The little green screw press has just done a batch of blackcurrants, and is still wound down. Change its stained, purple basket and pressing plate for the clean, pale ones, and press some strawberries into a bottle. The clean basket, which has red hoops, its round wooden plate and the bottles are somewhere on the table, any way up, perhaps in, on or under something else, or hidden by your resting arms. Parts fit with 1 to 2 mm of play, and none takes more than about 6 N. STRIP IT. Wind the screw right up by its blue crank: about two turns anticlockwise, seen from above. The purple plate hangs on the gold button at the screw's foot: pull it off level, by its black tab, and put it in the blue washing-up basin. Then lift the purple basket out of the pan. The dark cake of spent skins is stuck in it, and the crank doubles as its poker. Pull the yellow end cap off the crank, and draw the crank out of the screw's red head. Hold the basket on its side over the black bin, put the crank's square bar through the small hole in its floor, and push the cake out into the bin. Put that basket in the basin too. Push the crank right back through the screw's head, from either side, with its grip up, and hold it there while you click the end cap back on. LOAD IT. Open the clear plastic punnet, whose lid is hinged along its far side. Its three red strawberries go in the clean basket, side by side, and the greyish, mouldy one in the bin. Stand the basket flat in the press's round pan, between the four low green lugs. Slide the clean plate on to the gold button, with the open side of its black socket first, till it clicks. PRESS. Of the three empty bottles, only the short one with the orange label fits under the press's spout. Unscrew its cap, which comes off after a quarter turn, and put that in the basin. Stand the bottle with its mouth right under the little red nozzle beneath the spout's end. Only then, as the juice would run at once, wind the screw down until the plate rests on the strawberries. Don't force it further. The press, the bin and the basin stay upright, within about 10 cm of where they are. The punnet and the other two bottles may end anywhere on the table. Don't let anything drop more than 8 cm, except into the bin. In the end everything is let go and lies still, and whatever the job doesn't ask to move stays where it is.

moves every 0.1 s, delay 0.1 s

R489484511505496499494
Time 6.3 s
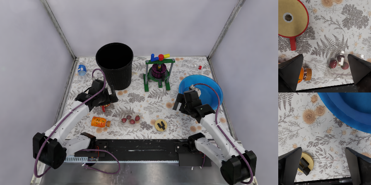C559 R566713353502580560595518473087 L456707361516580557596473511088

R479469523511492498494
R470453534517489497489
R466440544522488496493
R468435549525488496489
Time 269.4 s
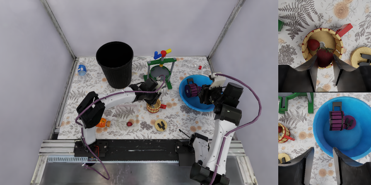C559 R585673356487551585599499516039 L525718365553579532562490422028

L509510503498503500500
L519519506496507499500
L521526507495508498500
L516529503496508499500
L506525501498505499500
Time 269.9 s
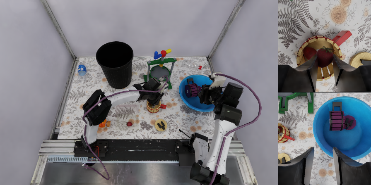C559 R585673356487551585599499516039 L530726366554580525558486420028

L502519503500503498500
L500519503501502498500
L496525501
L492525499
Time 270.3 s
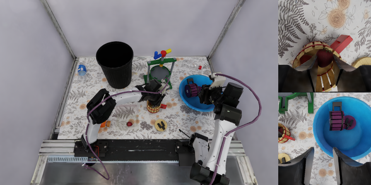C559 R585673356487551585599499516039 L533729367557578525556485418028

L491521498
L491514498499501502509
L491509499499501502509
L490510498499501502507
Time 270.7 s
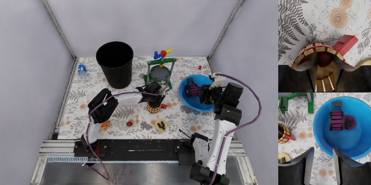C559 R585673356487551585599499516039 L533732367557578525556485418035

L490510498
L490510498
L492506499
L492496499
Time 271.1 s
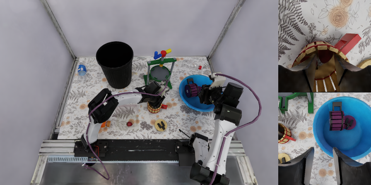C559 R585673356487551585599499516039 L533733366558578524554485417036

L491485498499499503500
L489471497499499503500
L487457497499498503500
L484441495
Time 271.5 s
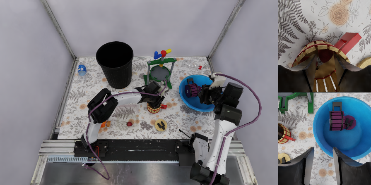C559 R585673356487551585599499516039 L530733365555580522555485418036

L485427495
L484429486502491499506
L482438477502484500506
L485457477501484501505
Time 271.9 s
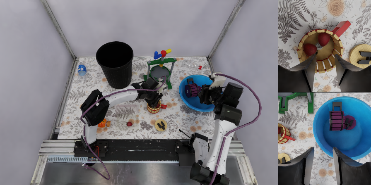C559 R585673356487551585599499516039 L525717363554581525558485420041

L483471469499480504500
L479481463498476506500
L479488471498478506500
L476483470499475506500
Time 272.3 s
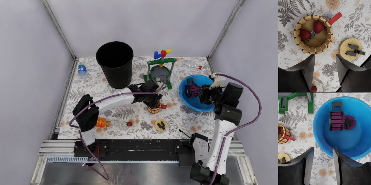C559 R585673356487551585599499516039 L522712353546583530570487430041

L474478471500472505500
L477481479500476504500
L472484475500475505500
L468488475500473505500
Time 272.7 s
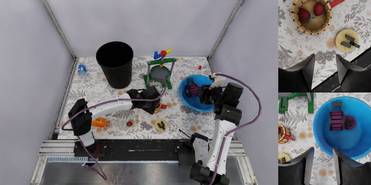C559 R585673356487551585599499516039 L518708345537585536581489443041

L458494474500468507506
L452497473501467507506
L462496483502474505505
L460502492502475505500
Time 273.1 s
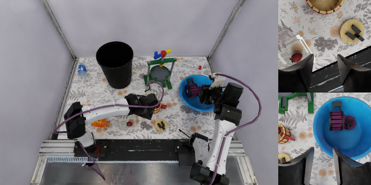C559 R585673356487551585599499516039 L508710336522589540593493464047

L459507498503476505500
L456511498503477505500
L454513500503478505505
L459510503504479503505
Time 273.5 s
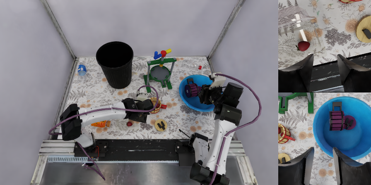C559 R585673356487551585599499516039 L498715334510591541598498480048

L463509506504481503500
L468507507505483503500
L474504506505486502500
L482499506506490501500
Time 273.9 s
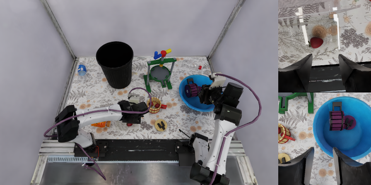C559 R585673356487551585599499516039 L489721333501591541600502494052

L487498507506492500500
L492499508506493500500
L492501508506494500500
L493501508506494500500
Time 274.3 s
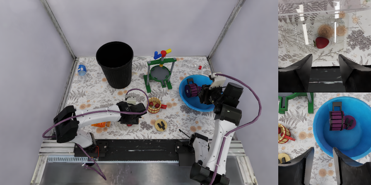C559 R585673356487551585599499516039 L487723333499591541600502497052

L493502508506495500500
L494501508506495500500
L494501508506495500500
L495498508506495500500
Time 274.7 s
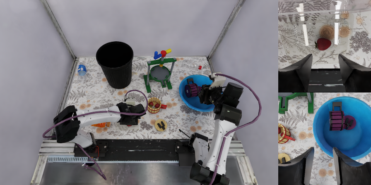C559 R585673356487551585599499516039 L485726333499592540600502499052

L496496509506495501500
L496494509506496501500
L496494508506496501500
L496494508506496501500
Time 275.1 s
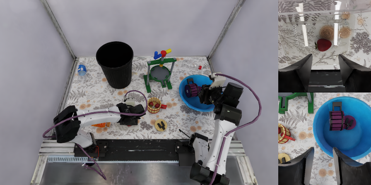C559 R585673356487551585599499516039 L485726333499591541600502499052

L496494508506496501500
L496494507505497501500
L497495505504498501500
L498495502
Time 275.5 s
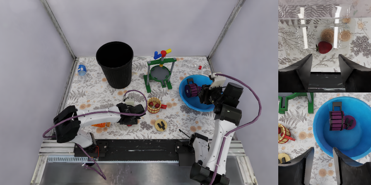C559 R585673356487551585599499516039 L485726335497590544600502502052

L499496501
L500496499
L501497499
L501498499
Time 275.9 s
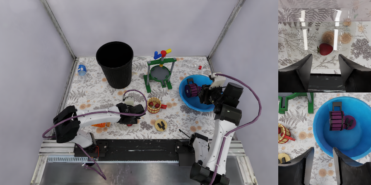C559 R585673356487551585599499516039 L484725336496589546600503504052

L502499499
L502499499
L502499499
L502499499
L502499499
L503499499
L502499499
L502499500
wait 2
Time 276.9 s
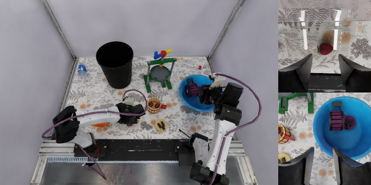C559 R585673356487551585599499516039 L484725336496589546600502504052

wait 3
L501510498499499500500
L501519496498499499500
L500519496
L498524496497498500500
L497528495497498502500
L496530495497498502500
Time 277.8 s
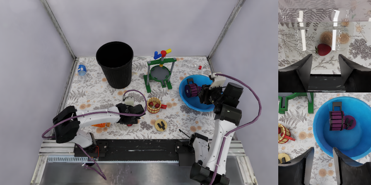C559 R585673356487551585599499516039 L485727336498589546600500504052

L496531495497498502500
L495528495498498501500
L496525496
L496523496
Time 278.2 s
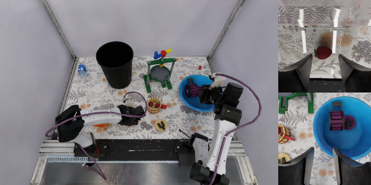C559 R585673356487551585599499516039 L485731336498589545600501504052

L496523496
L495524496498499502500
L494524496498499502500
L494521496498499503500
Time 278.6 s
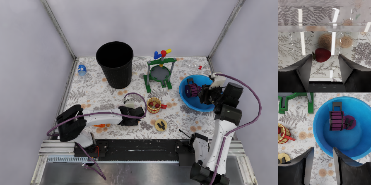C559 R585673356487551585599499516039 L486734336498589546600500504052

L494517496498499502500
L494515496498499502500
L494514496498499502500
L493514495498499503500
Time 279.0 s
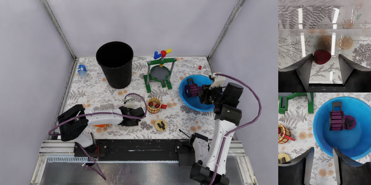C559 R585673356487551585599499516039 L486735336498589546600500504052

L492514495498499503500
L493512495498499503500
L495508497
L499503499
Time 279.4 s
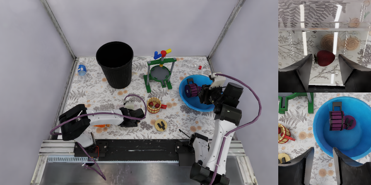C559 R585673356487551585599499516039 L484738335495590544600503505052

hold
hold
hold
hold
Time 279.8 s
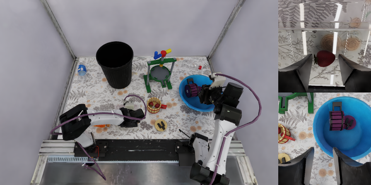C559 R585673356487551585599499516039 L484738335496590544600502505052

L499500500500500500474
L499500500500500500474
L499500500500500500481
L500500500500500500494
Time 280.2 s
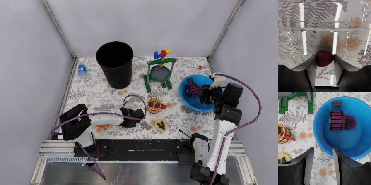C559 R585673356487551585599499516039 L484739335496590544600502505032

L500500499500500500495
L500500499500500500495
L500500500500500500505
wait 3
L500489500503500500500
L500479500506500500500
L506460501507500500500
L513442505509500500500
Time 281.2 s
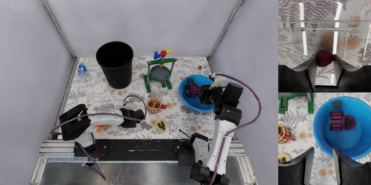C559 R585673356487551585599499516039 L484737333496589545600503504031

L528443511507500499500
L538454513504501499500
L538471510500502502500
L525486507499501505500
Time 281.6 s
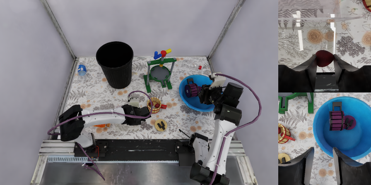C559 R585673356487551585599499516039 L496723335500588548600498502031

L527490507497502505500
L532487509496503503500
L543484512494504501500
L535487510495504500500
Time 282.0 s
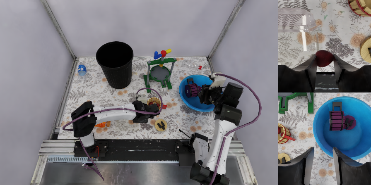C559 R585673356487551585599499516039 L507722338498589545600502501031

L528489515494504501500
L523490522494504502500
L527489531493504502500
L523491528495504502500
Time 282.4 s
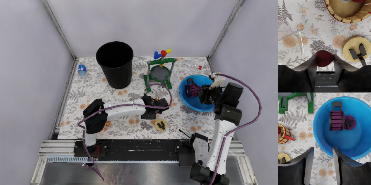C559 R585673356487551585599499516039 L517721343499592540600502499031

L516491524495505502500
L509492520495505503500
L509491520496505502500
L508491521497504501500
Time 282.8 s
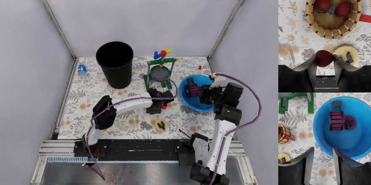C559 R585673356487551585599499516039 L523720349499593536600502496031

L505493517497503501500
L504492514498503501500
L504492513498503501500
L504492513
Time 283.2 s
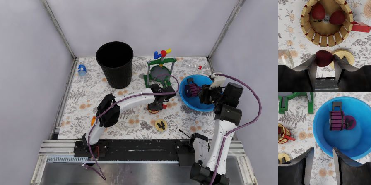C559 R585673356487551585599499516039 L525720353499594534600503495031

L504492514
L503493514
L501493512499502500500
L500493509
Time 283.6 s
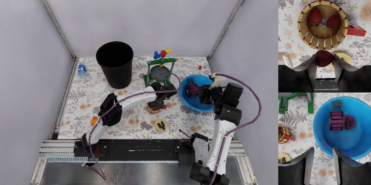C559 R585673356487551585599499516039 L526720355499594533600504494031

L499493507
L500493507
L500493507
L500493507
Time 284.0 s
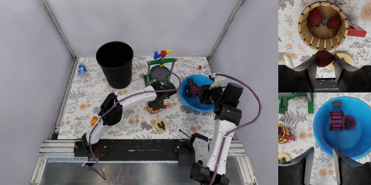C559 R585673356487551585599499516039 L526720355498595532600504493031

L500494507
L499496504
L500499501
L500501499
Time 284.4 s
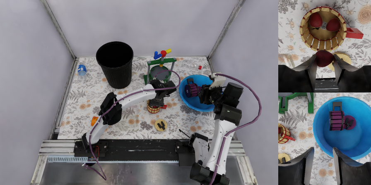C559 R585673356487551585599499516039 L526718357499594533600503492031

hold
hold
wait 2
L499507507498503500500
L496515514495507500500
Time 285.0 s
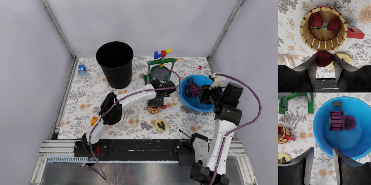C559 R585673356487551585599499516039 L526718357499595532600504492031

L496521515495507500500
L497524514496505499500
L500525509498503499500
L502527502
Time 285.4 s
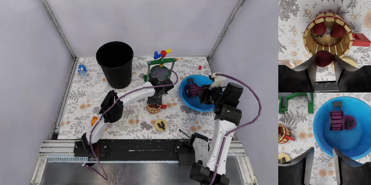C559 R585673356487551585599499516039 L524723361500596528599504487031

L502529501
L501530502
L500523501
L500516501
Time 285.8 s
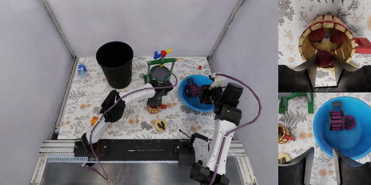C559 R585673356487551585599499516039 L525729361500596527599504486031

L500510501501500499514
L499508501500500499510
L498508500500500500507
L497506499
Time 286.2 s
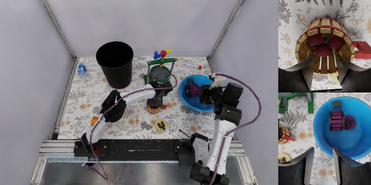C559 R585673356487551585599499516039 L525731362501596528599503486041

L497505500
L497503500
L497492498
L497481497
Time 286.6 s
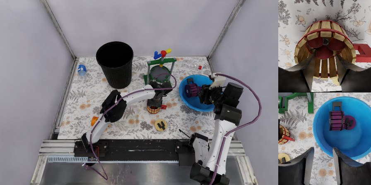C559 R585673356487551585599499516039 L525732362501596528599503486040

L497466494
L499452492
L500443484500501499506
L499441476501503498506
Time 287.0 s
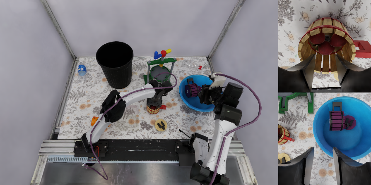C559 R585673356487551585599499516039 L524726361499596527599505486041

L497451474500503499500
L494458466499510499500
L493466463498517498500
L489474460497522499506
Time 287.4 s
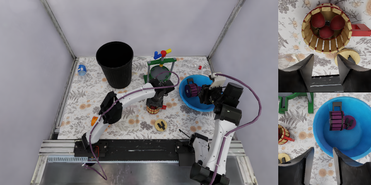C559 R585673356487551585599499516039 L523718354500597525598506479046

L486480458496526500506
L485483461496528499508
L485485463496529498500
R492511502500492500500 L479485467496530498505
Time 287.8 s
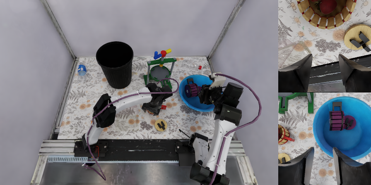C559 R585673356487551585599499516039 L515717341500598518589509456054

R483522503500484500500 L475483471496530497500
R477531503500477500500 L469483478497529497505
R474532504501474500500 L465483482498528497500
R477522505503477499500 L472485487499523497500
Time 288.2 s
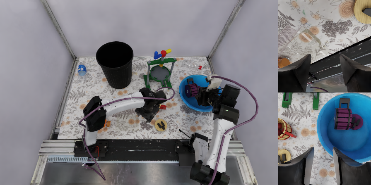C559 R581681356475554581596501529039 L503715334501599513574507433059

R478518506504477499500 L470486492499521497500
R479518506504478499500 L468488497499520497500
R478521505503477500500 L461490498499520498500
R478523504502477500500 L457488498499520498505
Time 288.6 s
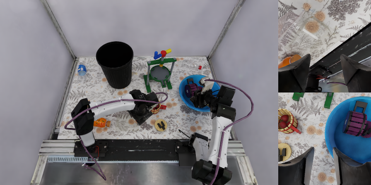C559 R576688358461553575589501546039 L491714331502600510560506421060

R477523503503477501500 L458487498499520497505
R477522503503477501500 L458488498499521498500
R482515502504483501500 L470491498499516498500
R482514502504482501500 L469493497499517500500
